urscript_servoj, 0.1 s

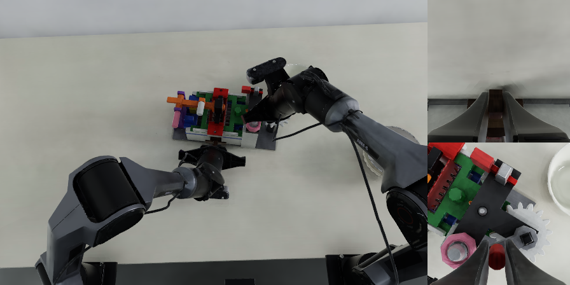R joints 29 99 -69 -3 44 7, 355 -123 147, 33 12 -94, 37 -93 1, 14. L joints -57 120 -56 89 30 49, 313 9 16, 64 -9 -76, 14 99 0, 12. Camera -17 -1 830, 40 1 -92, -2 -100 -2
servoj([0.5044, 1.7322, -1.2081, -0.0474, 0.7692, 0.1300]) # right
rq_move(219) # right
servoj([-0.9887, 2.0870, -0.9742, 1.5518, 0.5178, 0.8586]) # left
rq_move(225) # left

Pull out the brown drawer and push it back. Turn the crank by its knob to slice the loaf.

servoj([0.5029, 1.7530, -1.2387, -0.0411, 0.7849, 0.1301]) # right
rq_move(255) # right
rq_move(255) # left
